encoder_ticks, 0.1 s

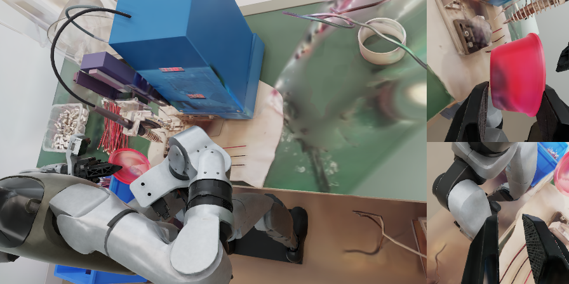R joints 37 -81 -17 -31 17 -38 71, 60 -148 127, -28 62 -73, 75 62 23, 19. L joints 22 34 4 -38 -69 61 -31, 113 33 89, 23 -93 -28, -35 -35 87, 35. Camera -3 -550 722, 23 47 -85, 11 -88 -46
2471,1126,1853,1690,2239,1612,2860,19,2304,2439,2094,1620,1265,2747,1694,35

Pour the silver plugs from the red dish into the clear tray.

2471,1126,1853,1690,2239,1612,2860,20,2272,2401,2041,1648,1239,2777,1719,28
